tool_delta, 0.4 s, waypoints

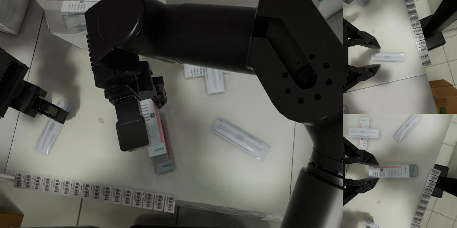R -184 805 237, 0 100 2, -98 0 -20, 36. L -397 816 231, 0 100 1, -91 0 42, 49. Camera 856, -16 95 25, 99 17 0

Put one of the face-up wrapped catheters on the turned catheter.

R529498528501501499489 L505502531500501500496
